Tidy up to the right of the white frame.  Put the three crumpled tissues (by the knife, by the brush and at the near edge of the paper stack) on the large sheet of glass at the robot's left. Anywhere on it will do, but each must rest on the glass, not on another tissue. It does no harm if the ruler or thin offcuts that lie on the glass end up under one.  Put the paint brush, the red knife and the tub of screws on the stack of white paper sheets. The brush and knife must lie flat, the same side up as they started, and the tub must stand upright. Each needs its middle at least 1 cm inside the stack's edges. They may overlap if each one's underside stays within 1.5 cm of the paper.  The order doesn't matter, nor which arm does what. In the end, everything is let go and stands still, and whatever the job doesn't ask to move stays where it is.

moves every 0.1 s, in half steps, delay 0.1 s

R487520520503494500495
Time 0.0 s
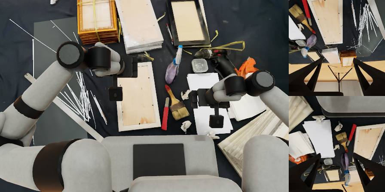C570 R558676309498600502400498497089e617618252 L474650332499595532400500496089e414612256

R474542535503488500495
R452564556505482504490e443570551 Le493468500
R441574575510478503490e429568565 Le490458500
R436576587512476503490 L494498505
R427578586509474506490 L494498505
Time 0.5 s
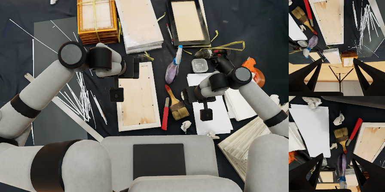C570 R551694324500600507402501481073e604631261 L475649332500594533400501497089e413607256

R421584581508474507490e379572559 L500504500e496470498
R421584581508474507490e359570550 L500506500e494464499
R431578571506476505490 L494498505
R435580557505482506492e437472563 L493496508
R454572535504486505500e474450558 L497502502
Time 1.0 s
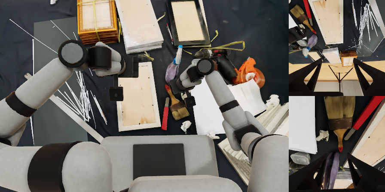C570 R535718340495599510408499461053e580644273 L475650331500595533400501497089e412602256

R492544529506494501500 L498504501e499478498
R504514525 L498504501e499478498
R492504506 L495498504
R485500497 L495498506
R489500498 L497502502
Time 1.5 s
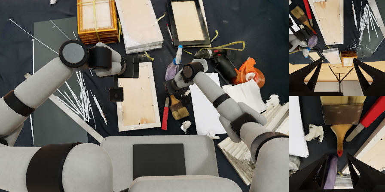C570 R536724344496599513409502459053e577638279 L476650331500595532400501497089e412600256

R492500499 L497502502
R492500499 L497502502
R490500500 L498500504
R490500500 L498500504
R492500499
R494500499
R494500499
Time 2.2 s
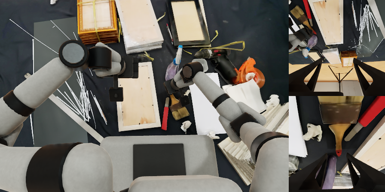C570 R535724344495599512409501459053e577639279 L475650331500595532400501497089e412600256

R496500498
R496500498
R496500501
R494500499
R496500501
hold
R496500501
R494500499
R494500499
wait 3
R492516496
R487530493500496500500
R491540492e483482518
R499540498e483476523
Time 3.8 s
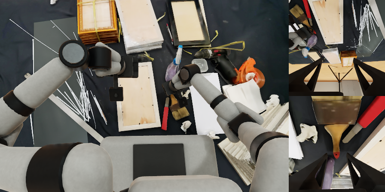C570 R533730342495599512410500457053e575638280 L475650331500595532400501497089e412600256

R506522511
R503514513
R498508504500500500460
R497504500500500500460e496488508
R501500502500500500462e500488507
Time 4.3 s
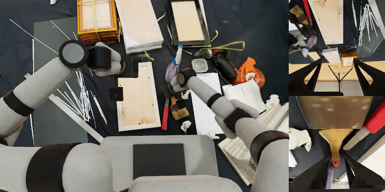C570 R533734342494599512410500457020e572636282 L475650331500595532400501497089e412600256

R504496505500500500481
R506500501500502500481
R504498502500502500481
R504498502
R504498502
R504498502
R504498502
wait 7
R501476502
R503452500
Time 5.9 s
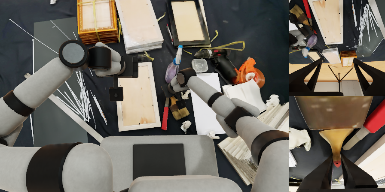C570 R533732342494599512409499458020e575634282 L475650331500595532400501497089e412600256

R547452499499506498490
R597464502500514497490e574460489
R643488496501520494490e584458481
R659498497501522494490
R653502496500524497490
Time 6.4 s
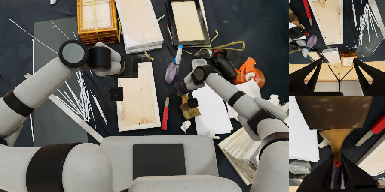C570 R555724343497599513405501469020e589628279 L475650331500595532400501497089e412600256

R645502492500524500490
R643504489498524501490
R643504489498524501490
R617518491499518498490
R588532493500512497490
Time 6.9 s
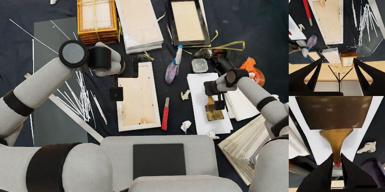C570 R590725341499599514401501489020e599624274 L475650331500595532400501497089e412600256

R534540495
R498542497
R487526500500498503527
R488508501500500503527e488498511
R498500501500500500523e496492508
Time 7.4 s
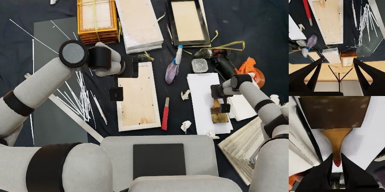C570 R593732341499599514400500492041e596626275 L475650331500595532400501497089e412600256

R503500500500500500505
hold
hold
hold
hold
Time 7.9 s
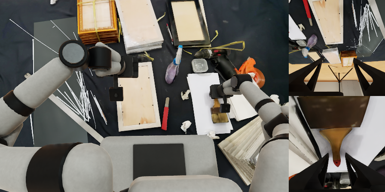C570 R594731341499599514400500492045e597625275 L475650331500595532400501497089e413600256

hold
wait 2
R500468500 L524522492493494498500
R501436502 L548542481485488494500
R504420505497514502540 L583568464476484491500
R510426503494528502540 L601582461470480487500e542554541
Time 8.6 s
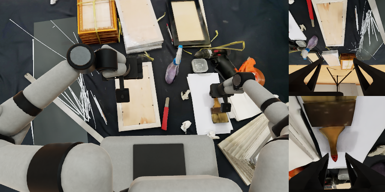C570 R593722341498599513400498495059e600621274 L482657329500597524401503488089e416606259

R499456496488546507531 L613588457469478486500e548554544
R492478496484560512512 L609580465472478486500
R490490493481566515505 L614576468472478486500
R488494494483566513500 L615590453467478487500
R490492497483566513500 L617592449467478487500e570556529
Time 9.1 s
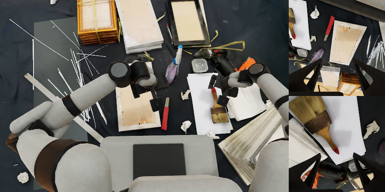C570 R590715341491600503411491546089e605616272 L510681319510599498407508464089e430623268

R494492495483566513500 L616586454467478487500e573544530
R494494489483566513500 L615578463469478486500
R492494489481566515500 L620574463469476483500
R485494494482564516500 L622584449468476484500
R488494497484564515500e517504477 L622588445468478484500e594554498
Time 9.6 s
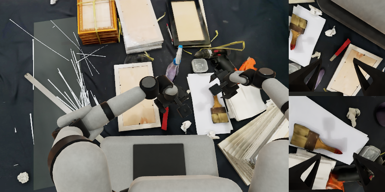C570 R588713341478597498456492589089e607615269 L536704310523594474419504442089e449638271

R486496501488566517500e518506474 L604580448473482485500e582540495
R485498507492566519500 L587574449479484489500
R486496518499566518500 L553560454487492493500
R483494528503566518500 L528550461494498495500
R482496536509566518500 L508524481
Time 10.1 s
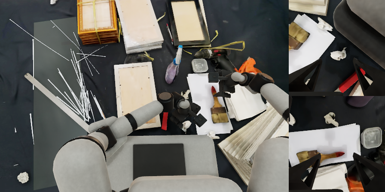C570 R585712345465593511516494599089e610616265 L553722299534587463426501433089e464648269

R483496541511566517500 L501508492
R482498539512566519500 L506496495
R480498540512566519500 L506496498
R478500540512566519500 L505496496
R475502539512566519500e480562487 L506496498
